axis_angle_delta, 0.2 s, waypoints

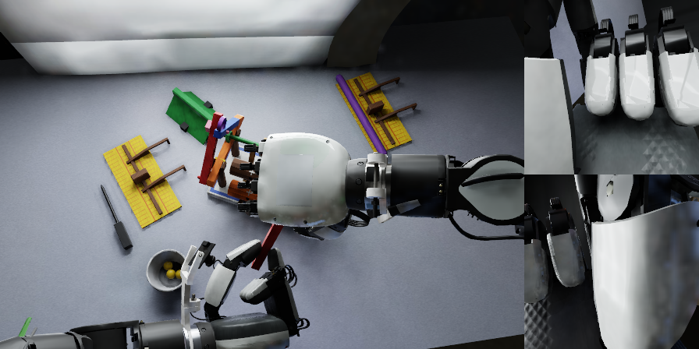R 330 4 226, -13 26 -96, -33 -92 -21, 23, tips 22 98 80, 27 52 86, 23 74 8, 40 72 -2, 58 70 -13. L 307 29 158, 82 -21 -53, -35 -92 -19, 10, tips 34 -89 67, 36 -57 74, 15 -76 6, 30 -74 -6, 46 -72 -18. Camera 166 40 744, 40 -2 -92, -6 -100 0

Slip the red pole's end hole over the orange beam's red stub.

right position: -0.1 0.2 -0.8; rotation: -0.06 0.77 0.63 1.1; gripper: 3.0; thumb: 0.0 0.0 0.0; index: 0.0 0.0 0.0
left position: 0.0 0.0 0.0; gripper: 0.0; thumb: 0.0 0.0 0.0; middle: 0.0 0.0 0.0
